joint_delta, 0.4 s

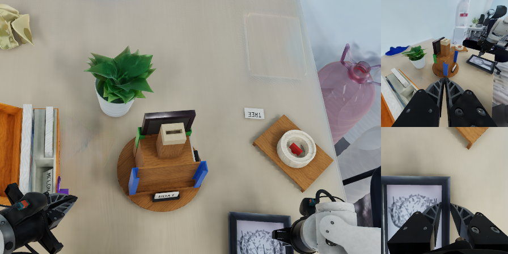R joints -53 -6 21 -125 126 30 -55, 283 -300 30, 18 -2 -98, -10 -99 0, 18. L joints 41 20 -17 -128 -69 -1 -30, 334 218 230, 50 -71 -50, -82 -58 0, 0. Camera 11 193 1170, 45 -21 -87, -9 -98 19

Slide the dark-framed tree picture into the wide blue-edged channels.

R549537547411497445474482
